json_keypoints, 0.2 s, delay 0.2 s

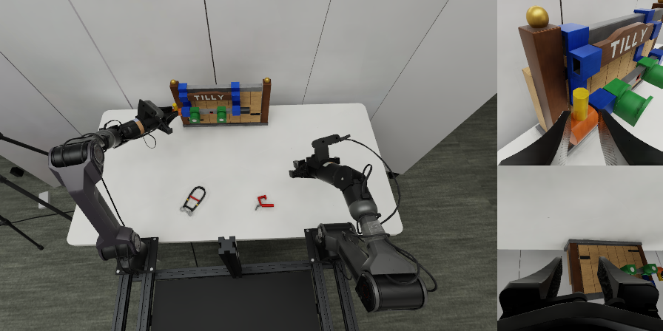R 229 -242 193, 63 30 -71, -30 94 12, 41. L 478 202 174, 66 -69 -28, -72 -70 1, 25. Camera -171 -48 936, 47 -2 -88, -5 -100 0
{"right": {"points": [153.3, -277.3, 278.9, 238.7, -270.6, 189.4, 220.0, -212.6, 197.1]}, "left": {"points": [398.7, 284.8, 208.3, 462.1, 186.1, 174.3, 494.6, 217.5, 173.8]}}

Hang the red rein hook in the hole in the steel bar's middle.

{"right": {"points": [183.8, -205.7, 234.0, 220.4, -212.3, 113.7, 199.4, -140.4, 127.5]}, "left": {"points": [288.4, 275.6, 240.6, 364.7, 186.4, 207.3, 392.2, 221.2, 206.8]}}
